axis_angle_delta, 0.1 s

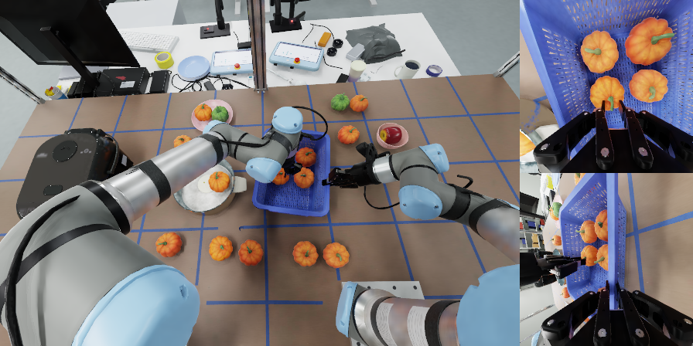R 441 -229 104, 11 66 -74, -13 -73 -67, 14. L 499 -72 80, 0 0 -100, -33 -94 0, 30. Camera 158 -17 806, 43 3 -90, -2 -100 -5

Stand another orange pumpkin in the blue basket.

right position: 0.0 0.0 0.0; rotation: -0.70 -0.53 0.48 0.1; gripper: 0.0
left position: -0.8 0.7 5.0; rotation: -0.51 -0.86 0.01 0.1; gripper: 2.9
